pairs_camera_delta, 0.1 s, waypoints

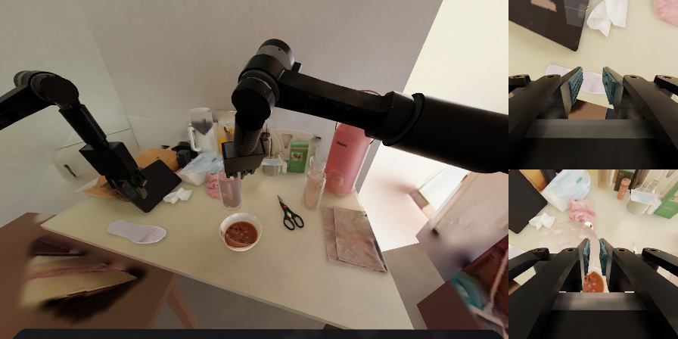R -53 20 544, -15 33 93, 97 -15 21, 13. L -415 87 579, 0 74 68, 100 -2 2, 30. Base. Camera 547, -1 -85 -53

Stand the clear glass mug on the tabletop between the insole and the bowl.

R: position x=-51 y=-1 z=+7 rotation rx=+0.2 ry=-8.4 rz=-5.0 grip=-7 | L: position x=-1 y=+0 z=+0 rotation rx=+0.0 ry=-0.1 rz=-0.2 grip=+1 | base forward=+0 left=+0 turn_left=+0.0
